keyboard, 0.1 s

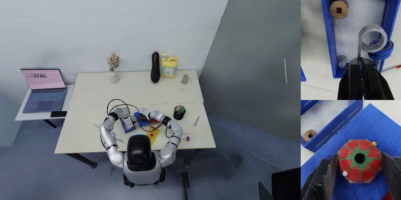R -81 1130 555, -65 72 23, 35 2 94, 44. L -196 1127 526, -4 99 9, -91 0 -42, 2. Camera 1213, -1 84 54, 100 1 0

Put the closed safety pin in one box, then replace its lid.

R> x44 L> f2 x2
